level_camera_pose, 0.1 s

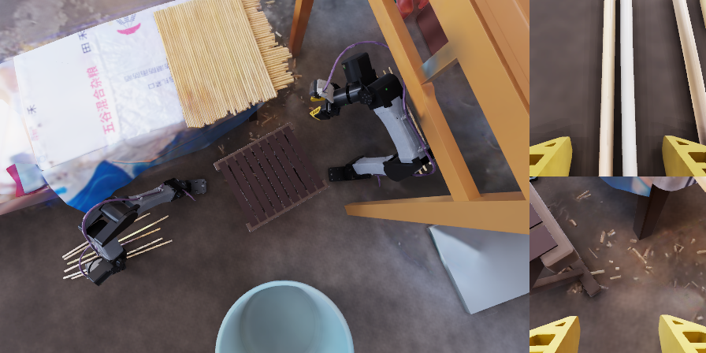R 175 710 347, -69 72 7, 9 0 100, 45. L -693 1015 -258, -60 77 -23, -37 -1 93, 51. Camera 1028, 0 99 13, 100 0 0
R544678337431572507509500600045 L327754186440577477463499593051

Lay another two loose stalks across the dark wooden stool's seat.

R559685345431571512520502598055 L326757185441578478464499593050
